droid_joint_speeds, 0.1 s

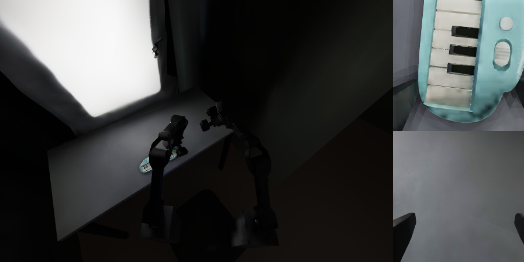R joints 21 129 113 -32 -16 -7, 539 7 131, 51 49 -71, 60 -79 -12, 86. L joints -10 133 107 -81 -12 -142, 380 219 20, -24 26 -94, 77 64 -1, 86. Camera -112 38 863, 62 4 -78, 5 -100 -1

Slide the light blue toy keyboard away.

[0.00, 0.00, 0.00, 0.00, 0.00, 0.00, 0.00, 0.04, -0.04, -0.08, 0.05, -0.01, 0.04, 0.00]
